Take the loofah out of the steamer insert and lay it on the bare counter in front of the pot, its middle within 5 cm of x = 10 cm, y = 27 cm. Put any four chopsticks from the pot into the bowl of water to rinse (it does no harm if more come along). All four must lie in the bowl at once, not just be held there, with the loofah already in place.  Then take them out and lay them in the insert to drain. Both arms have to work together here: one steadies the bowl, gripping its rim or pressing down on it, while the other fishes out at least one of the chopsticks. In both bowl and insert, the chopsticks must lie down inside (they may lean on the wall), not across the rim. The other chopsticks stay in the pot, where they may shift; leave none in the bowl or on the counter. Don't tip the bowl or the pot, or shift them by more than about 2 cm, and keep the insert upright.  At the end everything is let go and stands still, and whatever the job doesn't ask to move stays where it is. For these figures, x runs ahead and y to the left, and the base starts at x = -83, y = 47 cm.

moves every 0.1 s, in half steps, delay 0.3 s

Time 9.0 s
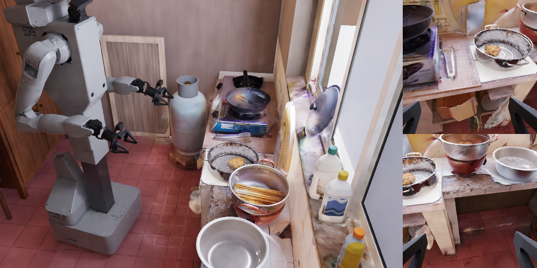C535 R411771608589536472470498404089e262763662 L452770727590533472470501404089e298764770 E510542

hold
B504497500
B507493499
B511490498
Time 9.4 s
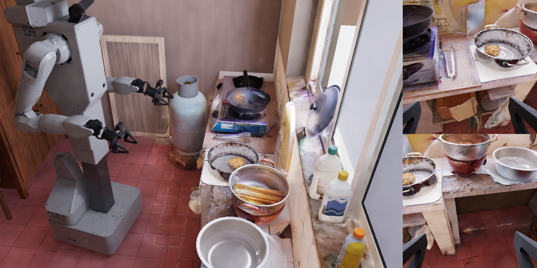C535 R412771608589536472470498404089e262763661 L452770727590533472470501404089e298764769 E518554

B514487498
B515486498
B515486498
B515486498
B515486497
B515486497
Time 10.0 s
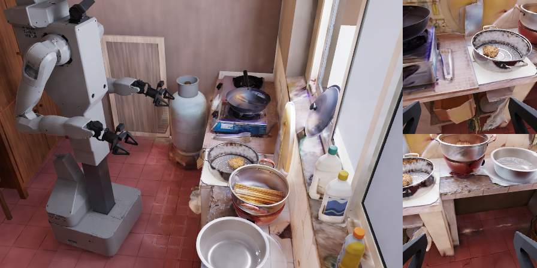C535 R414771604589536472470498405089e264763658 L454770722590533472470501405089e300764766 E518554

B515486497
B515486497
B515486497
B515486497
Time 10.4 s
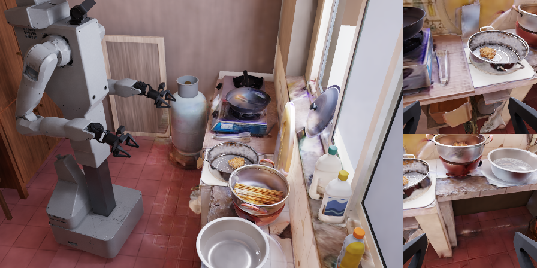C535 R415771599589536471470498405089e266763654 L456770717590533472470501405089e303764762 E518554

B515486497
B515486498
B515486498
B515486497
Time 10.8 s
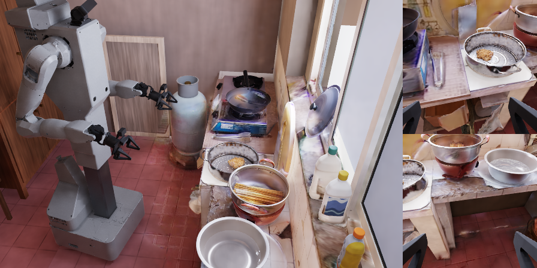C535 R417771594589536470469498405089e268763650 L459770712590533471469501405089e306764757 E518554

B516486497
B516486497
B516486497
B515486497
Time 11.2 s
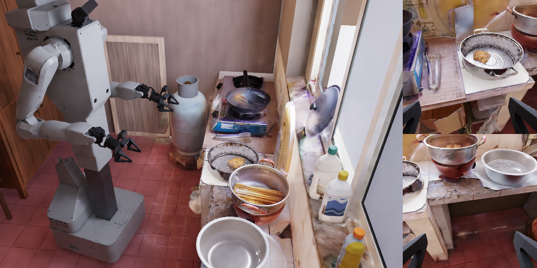C535 R419771589589536470468498405089e271763646 L461770707590533471468501405089e309764753 E518554

B515486497
B515486497
B515486498
B515486498
